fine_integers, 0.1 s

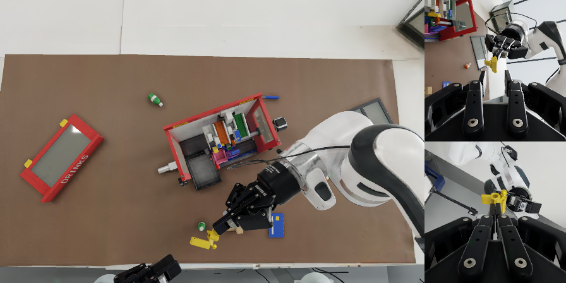R 355 -5 429, -59 81 -2, -41 -28 87, 3. L 298 83 466, 46 -80 -37, -4 -44 90, 30. Camera 451 20 890, 14 -2 -99, 0 -100 2
35487,-502,42884,11854,-18395,-21480,348,29767,8304,46590,19720,2648,5061,2986

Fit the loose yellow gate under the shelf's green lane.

35642,-296,43025,12003,-18317,-21529,0,29970,8102,46690,19753,2658,5050,2990
